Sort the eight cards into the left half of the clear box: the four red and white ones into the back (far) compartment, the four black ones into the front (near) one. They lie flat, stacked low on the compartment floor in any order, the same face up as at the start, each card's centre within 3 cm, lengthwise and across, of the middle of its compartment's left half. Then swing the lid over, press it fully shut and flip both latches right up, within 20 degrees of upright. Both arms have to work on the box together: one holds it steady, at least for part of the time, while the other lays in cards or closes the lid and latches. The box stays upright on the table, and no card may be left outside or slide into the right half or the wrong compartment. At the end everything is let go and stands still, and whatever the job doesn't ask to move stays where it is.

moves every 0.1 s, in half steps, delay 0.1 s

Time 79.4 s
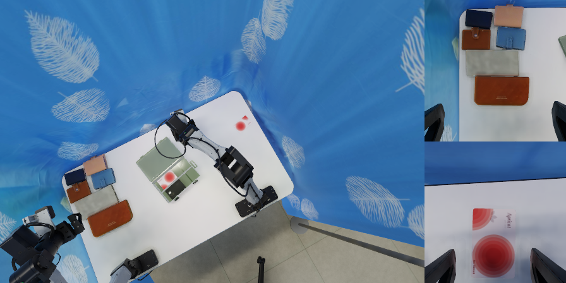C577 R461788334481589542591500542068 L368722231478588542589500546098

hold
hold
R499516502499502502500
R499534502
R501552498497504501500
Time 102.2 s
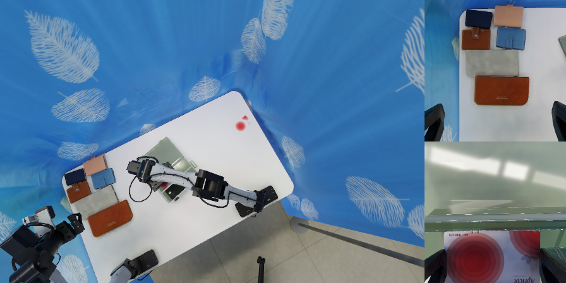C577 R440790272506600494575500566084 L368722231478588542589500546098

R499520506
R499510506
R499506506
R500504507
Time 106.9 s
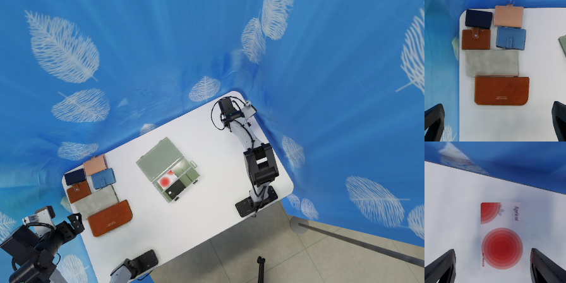C577 R532788341532589531566502425068 L368722231478588542589500546098

R510500494500498493500
R510498499500498493500
R507496500
R504496500
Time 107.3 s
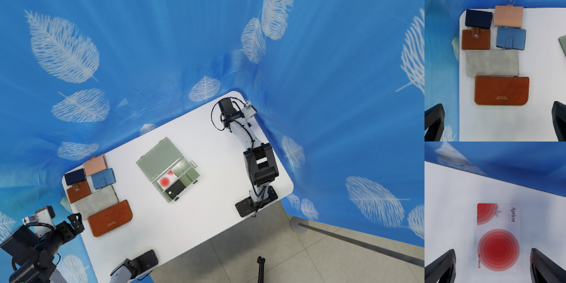C577 R533788341534589531567500426068 L368722231478588542589500546098

hold
hold
hold
hold
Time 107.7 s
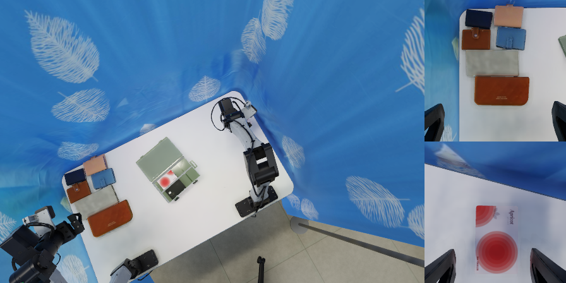C577 R534788341535588531568499426068 L368722231478588542589500546098

R503516499502502501500
R507534500
R510552499
R511560497499502502500
R506558494
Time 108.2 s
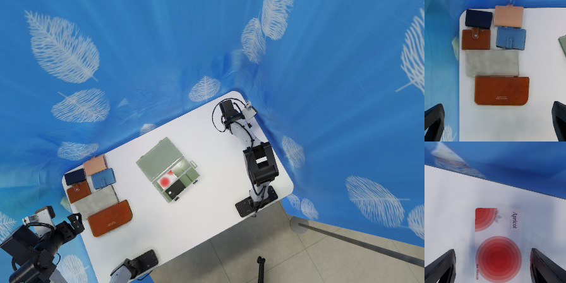C577 R534792342534588533567502426068 L368722231478588542589500546098

R504550493
R499532497
R499520497
R498514496
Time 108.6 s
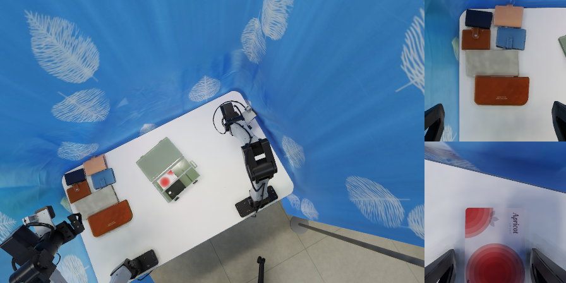C577 R535798341535588533567502426068 L368722231478588542589500546098

R498514496
R499514497497500501495
R499514497497500501495
R498514496496500502494
R498514496496500502494
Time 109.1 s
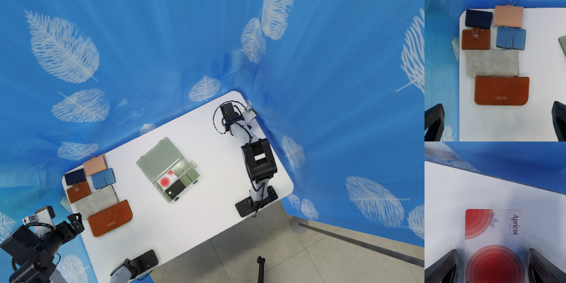C577 R535798342535587534567501426063 L368722231478588542589500546098

R496514495496500502494
R494514494495500504494
R494514494495500504494
R493514496495500504494
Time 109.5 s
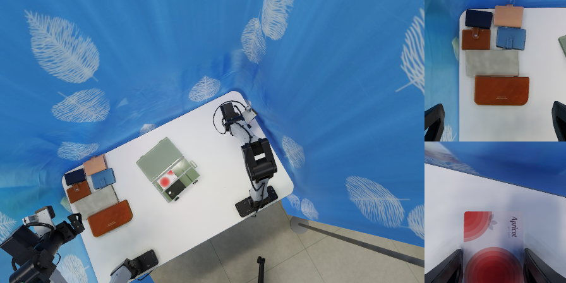C577 R536798342537587534567501426055 L368722231478588542589500546098

R491514495495500504494
R491514495495500504494
R492514493494500506495
R491514495494500506507
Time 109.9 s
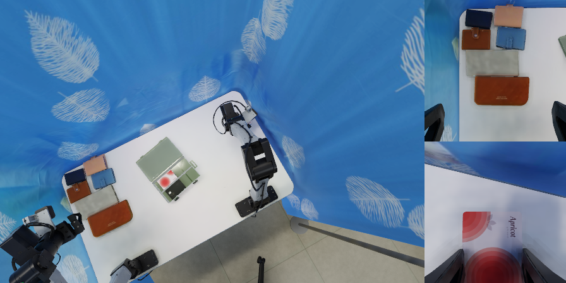C577 R536798342537587534567501426052 L368722231478588542589500546098

R480506495495500504500
R468500495497500505500
R446500501497500505500
R425500502499500506500
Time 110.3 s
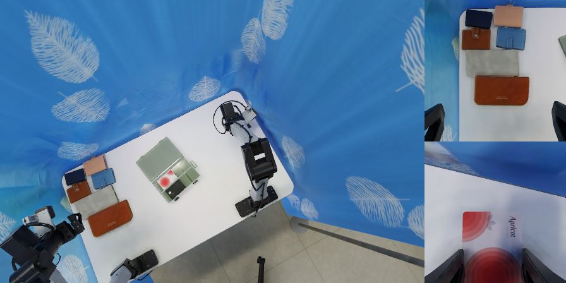C577 R536798342537587533566500425052 L368722231478588542589500546098

R421500504499498506500
R433500503500500507500
R457500502500502507500
R469500501500500507500
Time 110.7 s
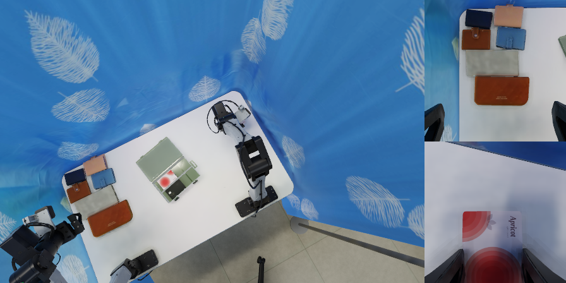C577 R528798342537587533566500425052 L368722231478588542589500546098

R472500500499498506500
R473500498499498506500
R474500501499498506500
R474500501499498506500
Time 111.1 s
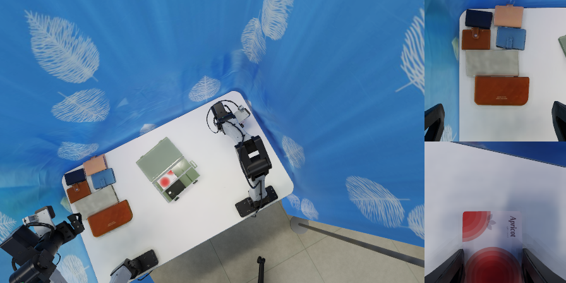C577 R528798342537587533565501424052 L368722231478588542589500546098

R477500500499498506500
R484500500
R491498499
R493498500
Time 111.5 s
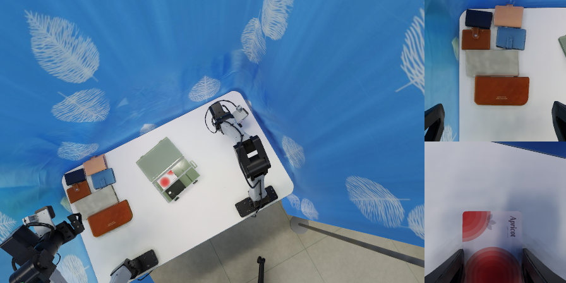C577 R525798342536587533566501425052 L368722231478588542589500546098

R496500500
R496500500
hold
R497500501499500502515
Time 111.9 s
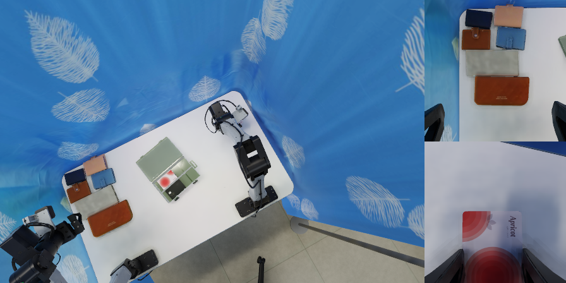C577 R525798342536587533566501425052 L368722231478588542589500546098

R497500501499500502515
R500500500500500500509
R508500498
R508500498
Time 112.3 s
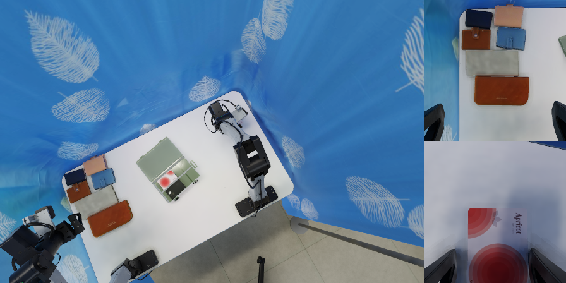C577 R524798342533588533566503425066 L368722231478588542589500546098

R508500498
R508500498
R506500497
R506480497
R505460499
R502424504502476501500
R495390513505452503500
R491384520506416506531
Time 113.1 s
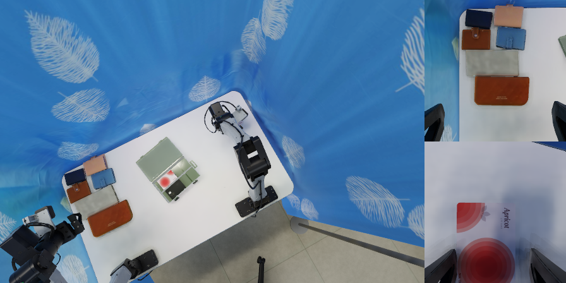C577 R524796340533590530570498428066 L368722231478588542589500546098

R492404514502388504531
R498438503497370498515
R494454499494360494500
R485452498494354494500
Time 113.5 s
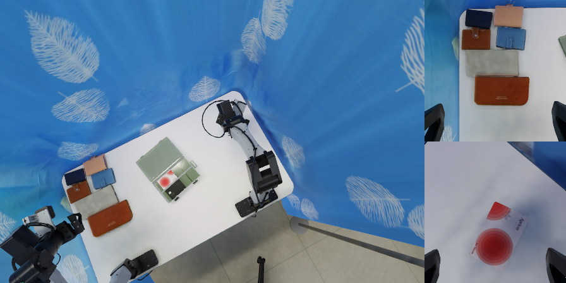C577 R522784341510591540595502470097 L368722231478588542589500546098

R481446500499350497500
R482454503504358498500
R483452518512366503500
R493486524516402505500
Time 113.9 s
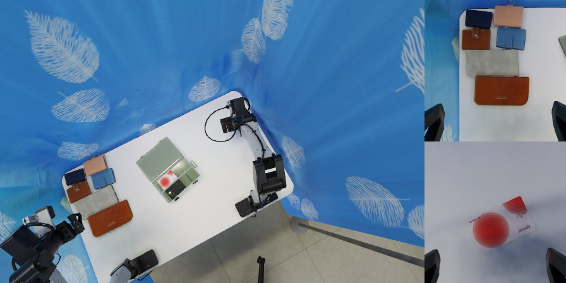C577 R522782339486595529594503535097 L368722231478588542589500546098

R507528523514434504500
R512540519511462502500
R516538505504478500500
R511520504504488500500
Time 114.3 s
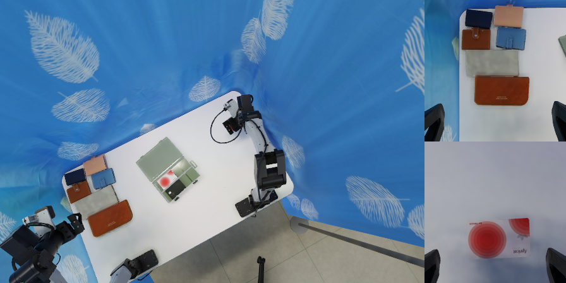C577 R522786341475593526578503563097 L368722231478588542589500546098

R510510506506492501500
R510504506506496501500
R510502506
R509498505
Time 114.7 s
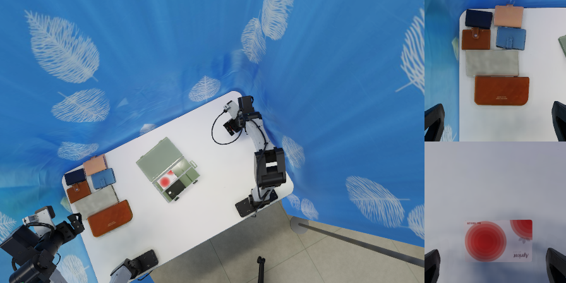C577 R523788341474593525575503566097 L368722231478588542589500546098

R510498506
R510498506
R510498506
R507496504
R502496504
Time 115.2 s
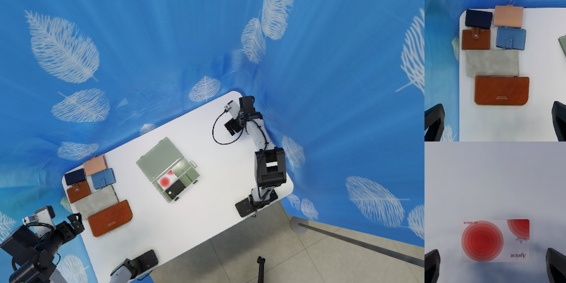C577 R524788342474593526575503566097 L368722231478588542589500546098

R501496503
R501496503
hold
hold
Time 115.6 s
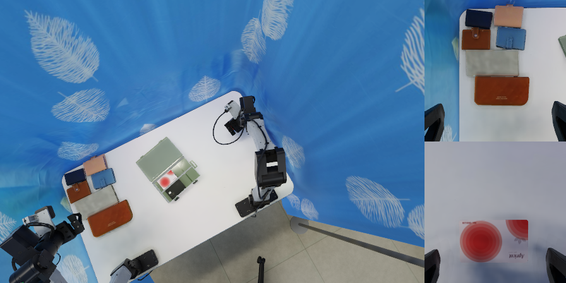C577 R524788342473593527575502566097 L368722231478588542589500546098

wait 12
R500516500501498498500
R500534500
R500554496
R501568491495498497500
R501572487493498496500
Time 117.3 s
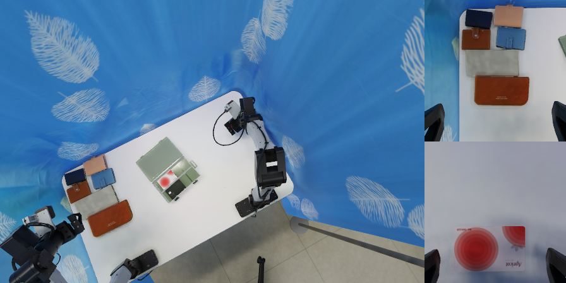C577 R524791344473591531575500566097 L368722231478588542589500546098

R502566485490498497500
R501546487491498495500
R502532489493498496500
R501524491495498497500
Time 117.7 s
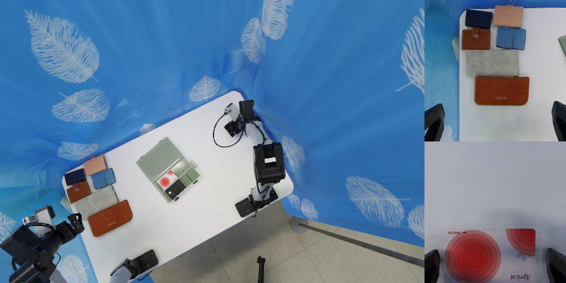C577 R524797343473592530574500567097 L368722231478588542589500546098

R501524491495500497500
R501524491493500496495
R502524489493500496495
R502520492495500497494
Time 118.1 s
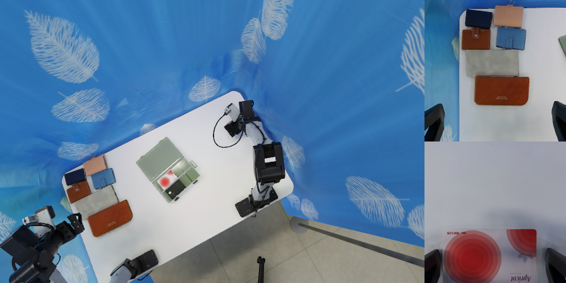C577 R524798343473592530574500567094 L368722231478588542589500546098

R504516493495500497494
R502502492495500497494
R503486495495500497494
R505472496498500496494
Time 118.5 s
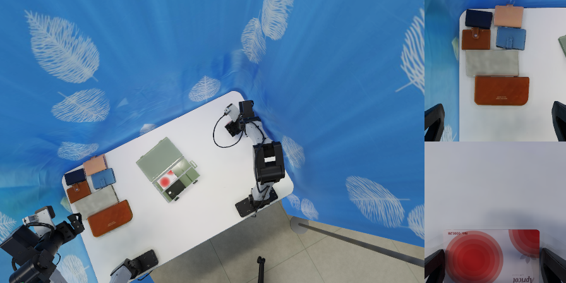C577 R524798343473592529574501567086 L368722231478588542589500546098

R503456502499500497494
R500458507503500499494
R499460513507500500495
R496460519511500502507
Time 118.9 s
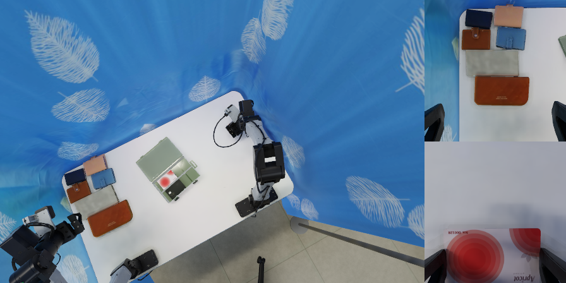C577 R524798340475594524574503567084 L368722231478588542589500546098

R496460519511500502500
R499460518511502502500
R499460518509502501500
R498464520511500502500
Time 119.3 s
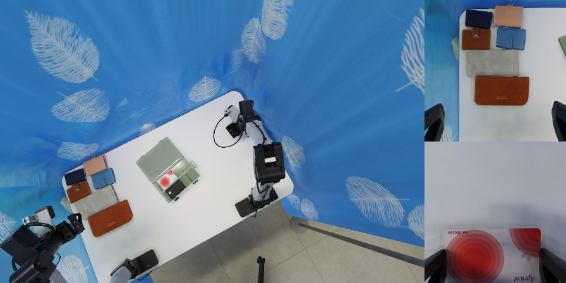C577 R525797340475594524574503567084 L368722231478588542589500546098

R496472519508500502500
R497486510
R498496503
hold
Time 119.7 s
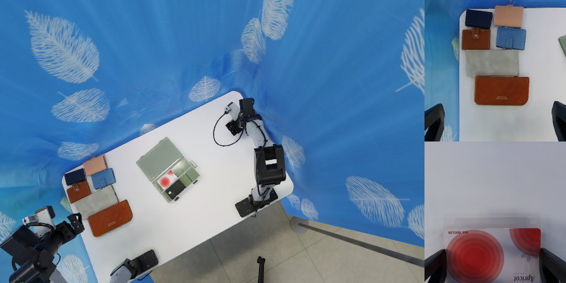C577 R524793342475593527574500567084 L368722231478588542589500546098

hold
R497478498
R495454497
R472412484501500498500
R449384472500502496500
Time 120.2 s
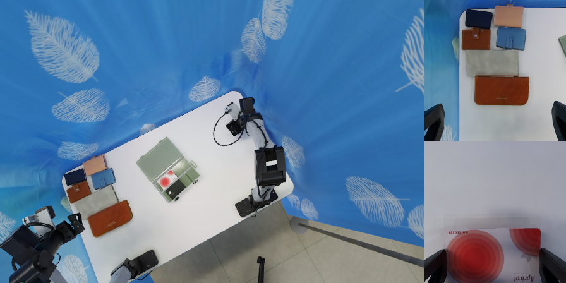C577 R525790340475594524574502567084 L368722231478588542589500546098

R404402439498502492500
R375436417493504489500
R361478393486508485500
R363498389482512483500
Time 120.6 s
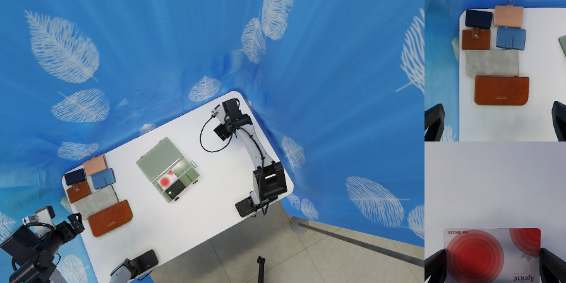C577 R507774328478595520570502571084 L368722231478588542589500546098

R367500391483516481500
R365502395485520482500
R362514395484520479500
R362522391483520478500
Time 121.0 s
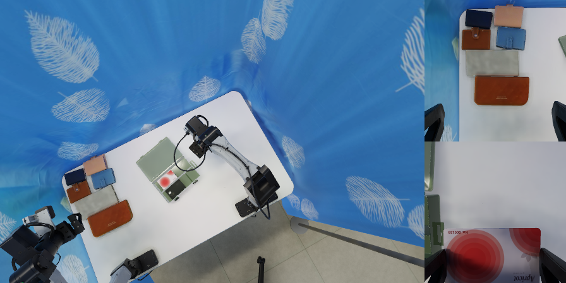C577 R482770307485598510569503573084 L368722231478588542589500546098

R361522390483520478500
R358520391484520479500
R360522392484518479500
R360526392483516481500
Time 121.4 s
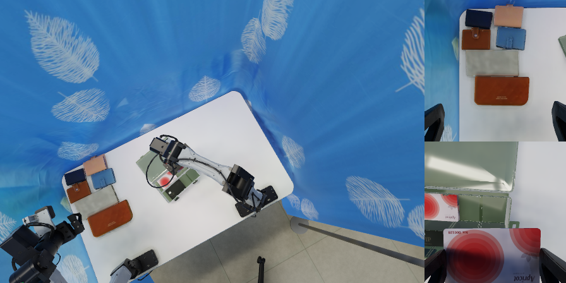C577 R458769287497600501570502571084 L368722231478588542589500546098

R392560415488516486500
R425592437490514489500
R472596465493512489500
R489584484495508492500
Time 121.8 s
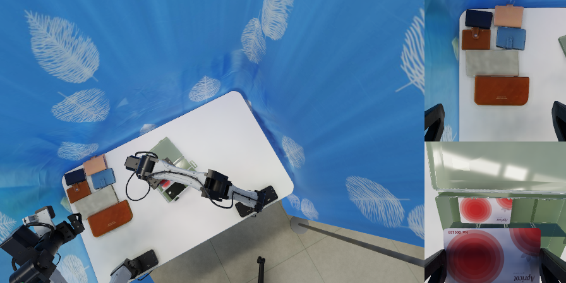C577 R442774274503600495573502568084 L368722231478588542589500546098

R504568489496504491500
R514560488495502488500
R511546490497502489500
R511540490499502490500
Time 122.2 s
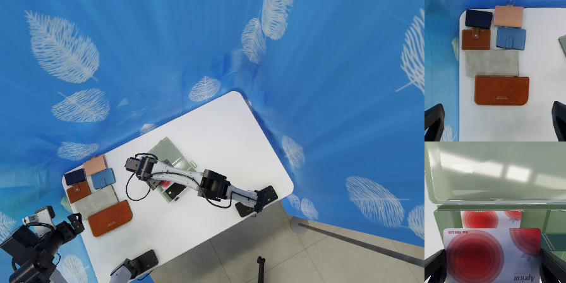C577 R440780273502600494575502566084 L368722231478588542589500546098

R508538491498500492500
R508538491498500492500
R510534492499500490500
R511534490499500490500
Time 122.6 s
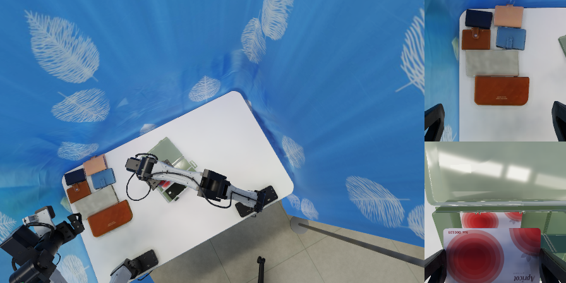C577 R440781273502600494575502566084 L368722231478588542589500546098

R508530491498500492500
R506526494500500493500
R504520498
R503512499
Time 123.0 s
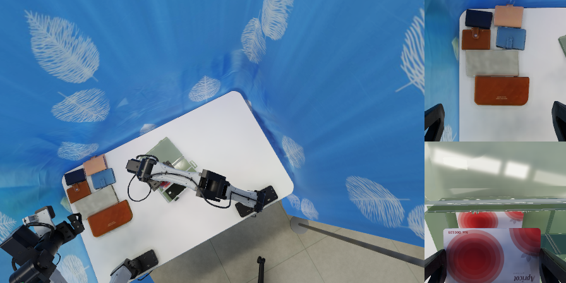C577 R441784272505600493575501566084 L368722231478588542589500546098

R500504500
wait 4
R499510502498500499500
R499522502495500497500
R495534504
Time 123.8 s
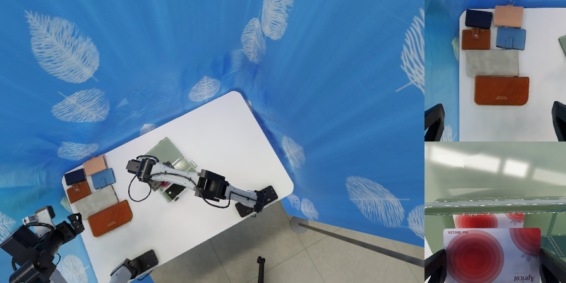C577 R442786272507599493576499566084 L368722231478588542589500546098

R491540507
R490530508
R496522507
R500514504
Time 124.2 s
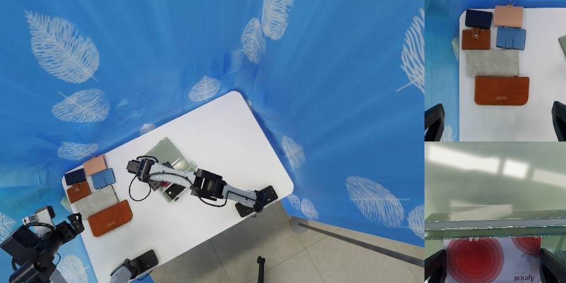C577 R440791272508599492576499566084 L368722231478588542589500546098

R502508504
R502504504
R502502504
R502502504
R502502504
R502502504
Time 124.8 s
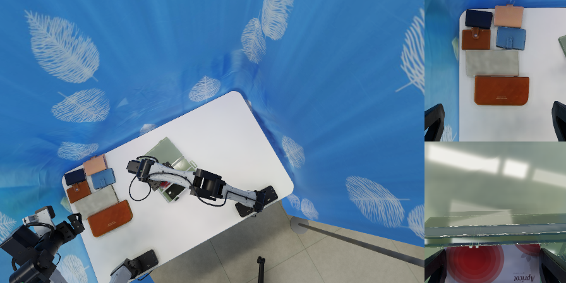C577 R440792272508599492576499566084 L368722231478588542589500546098

R503504502
R503502502
hold
R500498504
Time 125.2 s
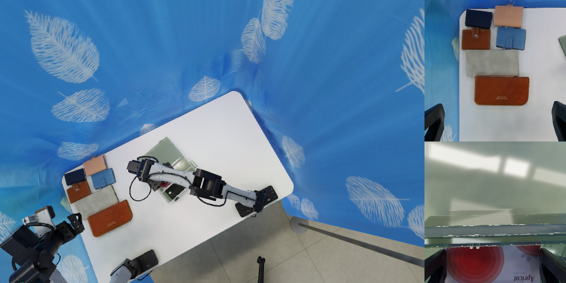C577 R440793272508599491575500566084 L368722231478588542589500546098

R500498504
R500498504
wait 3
R500498500500500500514 L512512512500502493500
R497498501500500500507 L523524523500504484500
